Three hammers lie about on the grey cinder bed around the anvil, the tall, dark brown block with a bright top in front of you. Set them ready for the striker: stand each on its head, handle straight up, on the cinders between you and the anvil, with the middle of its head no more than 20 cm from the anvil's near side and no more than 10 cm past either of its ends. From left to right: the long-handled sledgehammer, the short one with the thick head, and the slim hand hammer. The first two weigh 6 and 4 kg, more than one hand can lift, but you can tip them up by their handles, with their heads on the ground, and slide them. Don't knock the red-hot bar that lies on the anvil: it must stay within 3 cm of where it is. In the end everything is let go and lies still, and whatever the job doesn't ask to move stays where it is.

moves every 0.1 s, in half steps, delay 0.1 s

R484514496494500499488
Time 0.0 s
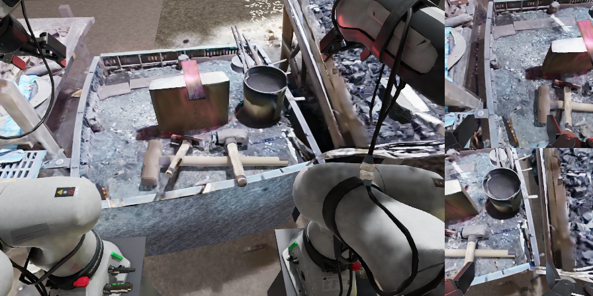C551 R571589397497587549600501504089e562547246 L393588386496587549600499509089e420547236

R471528491490498499488
R439556484478496498488
R412576477470496497500
R384600475462496498500
R370614471458496498500
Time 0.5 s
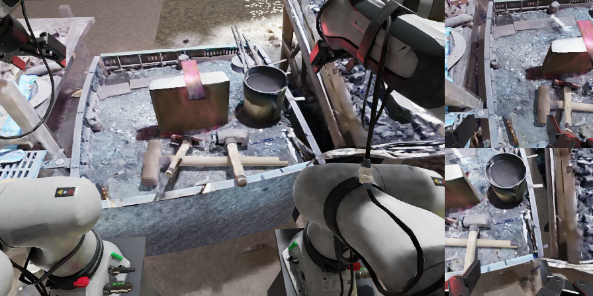C551 R562599393498592538600499507077e563543249 L393588386496587549600499509089e420547236

R370628471456496498500
R374636472454496498500
R382644475456498498500
R388650477458498498500
R395658482464498499500
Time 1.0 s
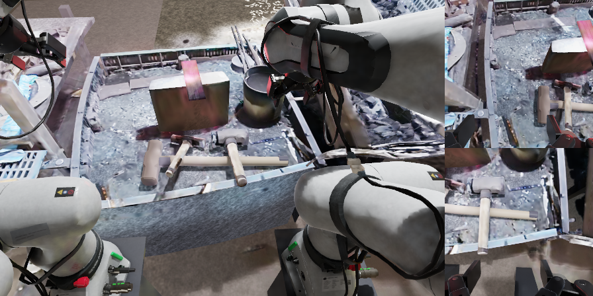C551 R540624387500599513599499512077e563532264 L393588386496587549600499509089e420547236

R401664484466500499500
R405666483466500499488
R405666483466500499488
R407658485468500499489
R405650489470500499500
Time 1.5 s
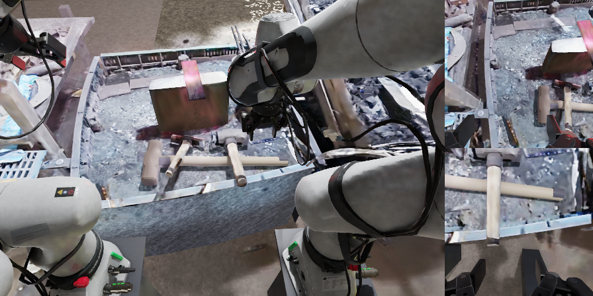C551 R526654382503600494599498516065e559520294 L393588386496587549600499509089e420547236

R414622494474502501500
R428600497478502502500
R447568503484502500500
R461544506490502499500
R475520510
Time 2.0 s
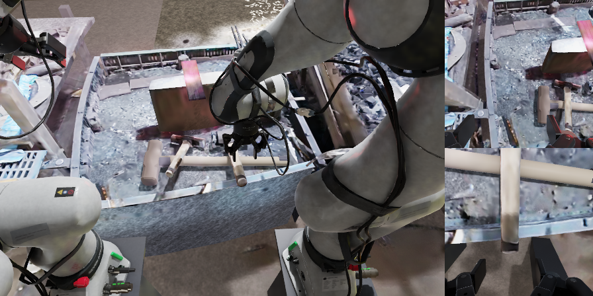C551 R515672379502598479599501516066e553519321 L393588386496587549600499509089e420547236

R485506511
R491500509
R493498507
R493498505
R493498505
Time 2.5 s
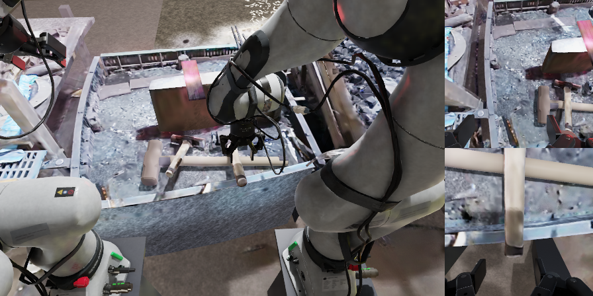C551 R513673380503598479599501516066e552520325 L393588386496587549600499509089e420547236

R496500504
hold
hold
hold
hold
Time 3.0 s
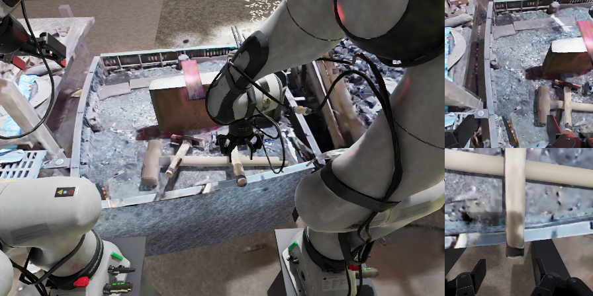C551 R513673380503598480599500516066e551521326 L393588386496587549600499509089e420547236

R500520496
R501538492
R503570486
R504596480
R506604476
R508602477
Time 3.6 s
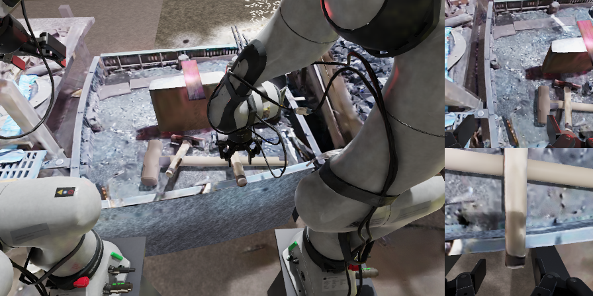C551 R512684379503598480599500516066e550524335 L393588386496587549600499509089e420547236

R508584481
R509568487
R507548495
R504534500
R504518504502502498460
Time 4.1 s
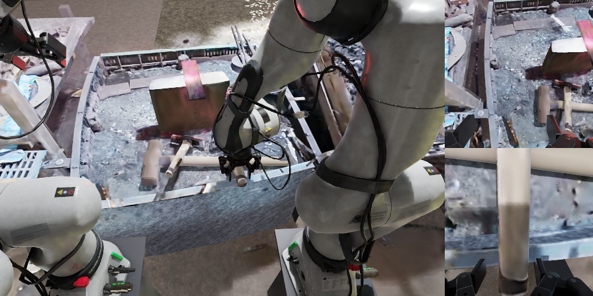C551 R513697376503598479599501516066e547530348 L393588386496587549600499509089e420547236

R504506504502502498460
R506500505502502498460
R506498505502500500460
R504496502502500500462
R504496502502500500462
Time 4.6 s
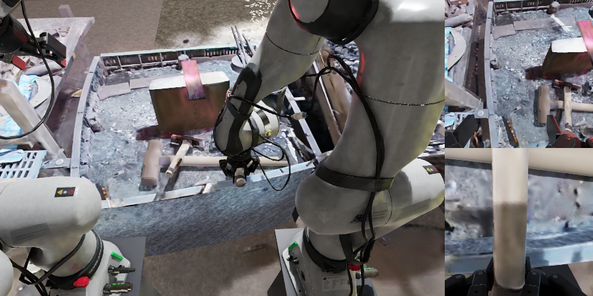C551 R513698376503598479599500515038e546531350 L393588386496587549600499509089e420547236

R504496502502500500462
R504496502
R504496502
R504496502
R504496502
R503478510
R502460520
R498422540498500500490
R496384562
R491350592498500500490
R487330613
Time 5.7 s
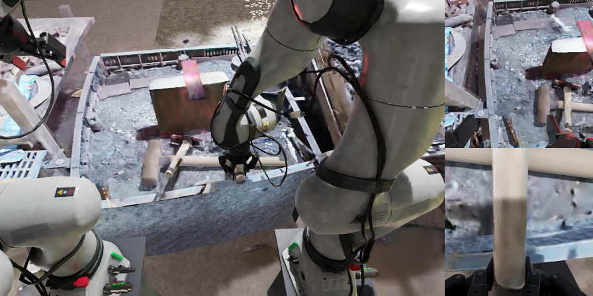C551 R512691380506597475599498516038e548529346 L393588386496587549600499509089e420547236

R483328633503502506490
R478338643503502508490
R476362642499500508490
R477386634495500508490
R480410623493500505490
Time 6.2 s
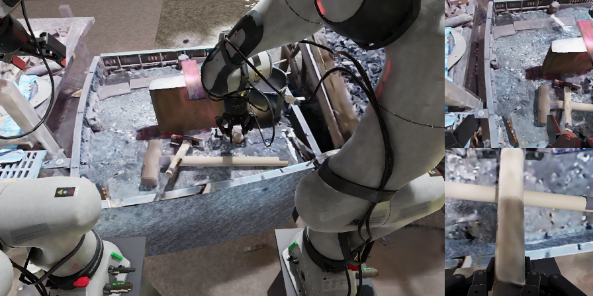C551 R509665404506597477599497515038e551525339 L393588386496587549600499509089e420547236

R481428615489498505490
R483442609490498503490
R483448609490496503490
R483456609490496503490
R481462609490496501490
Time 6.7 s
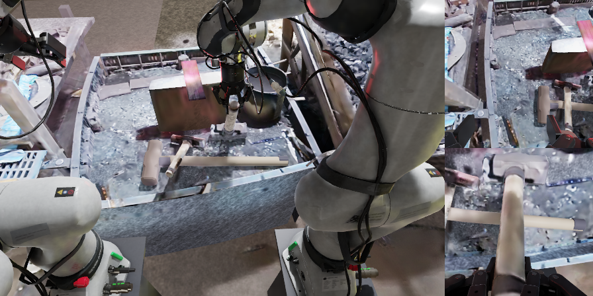C551 R506655424505597475599498513038e550530348 L393588386496587549600499509089e420547236

R482470605490496501490
R482474603492496503490
R483480597492496503490
R481486593492496503490
R482490583492496501490
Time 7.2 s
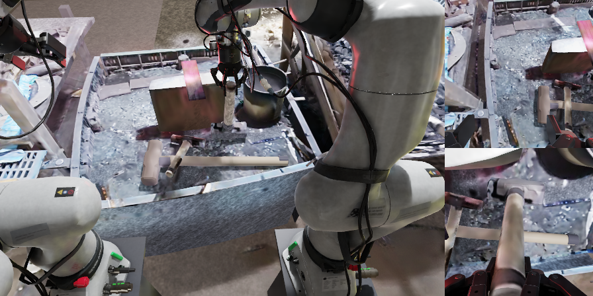C551 R504652442505596473599499513038e548539361 L393588386496587549600499509089e420547236

R481492576492496501490
R482492559492496501490
R482492544494496501490
R479490526496496502490
R479490514
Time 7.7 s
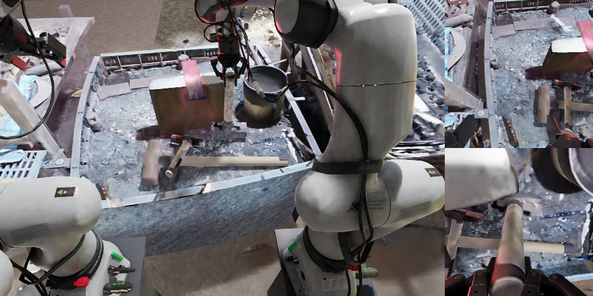C551 R504652453505595470599499513038e547548369 L393588386496587549600499509089e420547236

R479490510
R479490508
R479490508
R479490508
R481490508
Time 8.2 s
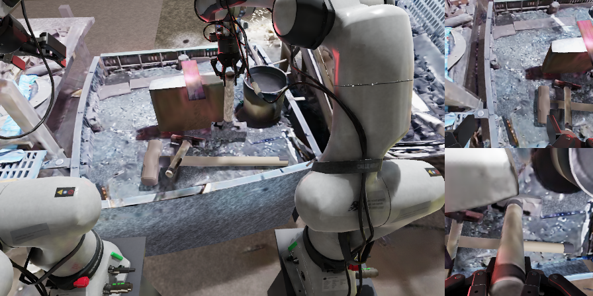C551 R504652453506595470599498514038e546549370 L393588386496587549600499509089e420547236

R481492506
R483492506
R483492504
R483492504
R483492504
R483492504
R483492504
R483492504
R483492504
R483492504
R483492504
R483492504500498504539 L512516501496502500488
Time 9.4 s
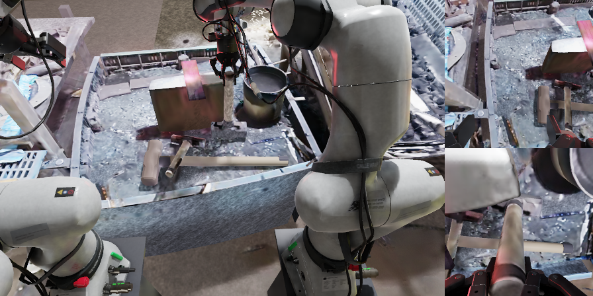C551 R504652453506595469599498514038e546550370 L393588386496587549600499509089e420547236

R483492504500498504539 L522534500492502499488
R483474510500498504539 L548568503486506501488
R481458514499498506533 L570594505480508500500
R490430517498500504521 L594622507474510499500
R502412520496502504509 L607638512470510499500
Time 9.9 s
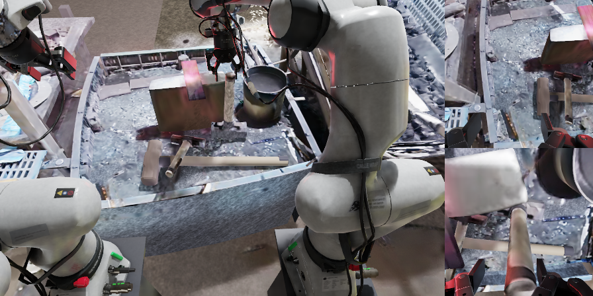C551 R500646456506596472599498516078e545550371 L400600385496591541600502505077e418543240

R516400518 L613650513468510499500
R525396512498504504500 L615654515466510499500
R548414487504506502500 L615656515464510499500
R568430460508508503500 L615656515464510499500
R595436429512510503500 L615656515464510499500
